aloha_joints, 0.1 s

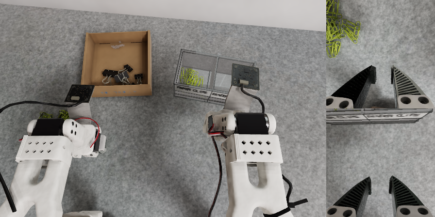R joints -9 -2 8 74 -99, 212 -106 93, 20 2 -98, -11 -99 -4, 23. L joints -13 -16 29 76 -90, 160 125 75, 0 0 -100, 7 -100 0, 19. Camera 113 -19 497, 31 6 -95, 10 -99 -3
[-0.223, -0.277, 0.506, 1.332, -1.566, 0.17, -0.148, -0.043, 0.144, 1.297, -1.728, 0.21]

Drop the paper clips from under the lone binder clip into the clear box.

[-0.223, -0.277, 0.506, 1.332, -1.566, 0.17, -0.049, -0.256, 0.422, 1.393, -1.628, 0.20]
